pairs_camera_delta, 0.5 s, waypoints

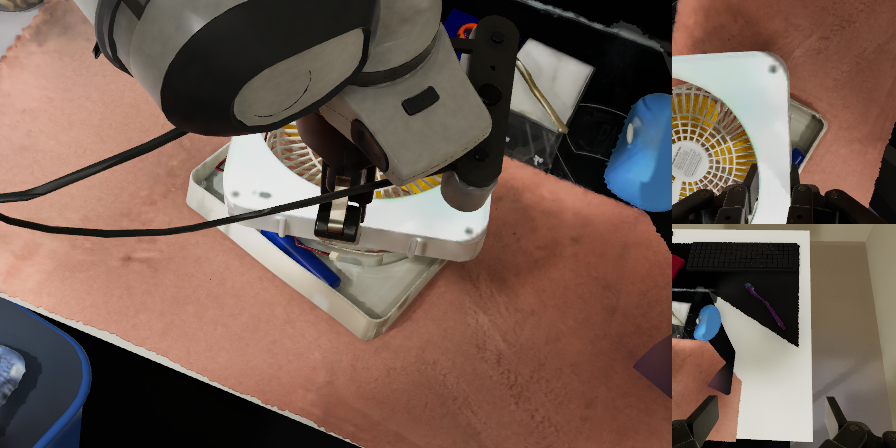R 444 9 417, 12 9 99, 93 33 -15, 88. L 9 -9 765, -3 49 87, -18 85 -49, 28. Camera 737, 5 -52 -85

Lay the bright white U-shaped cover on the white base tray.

L: position x=-55 y=-9 z=-10 rotation rx=+0.9 ry=+16.2 rz=+26.7 grip=-28
